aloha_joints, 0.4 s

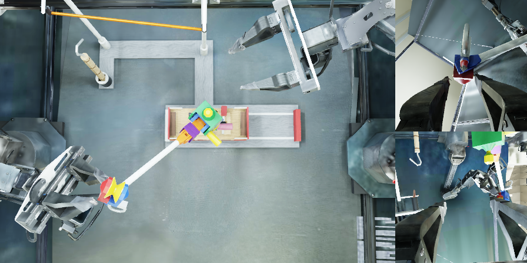R joints -45 -10 17 -112 -60 -83, 147 -57 342, -26 88 -39, -96 -27 3, 57. L joints -22 -40 67 159 54 -18, -51 162 379, -5 -91 42, 76 -31 -57, 30. Camera -3 4 857, 8 2 -100, 1 -100 -2
[-0.392, -0.699, 1.167, 2.770, 0.941, -0.319, 0.52, -0.781, -0.182, 0.296, -1.950, -1.050, -1.451, 0.99]

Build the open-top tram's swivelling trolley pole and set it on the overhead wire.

[-0.398, -0.699, 1.167, 2.753, 0.947, -0.304, 0.77, -0.781, -0.182, 0.296, -1.950, -1.050, -1.451, 0.99]
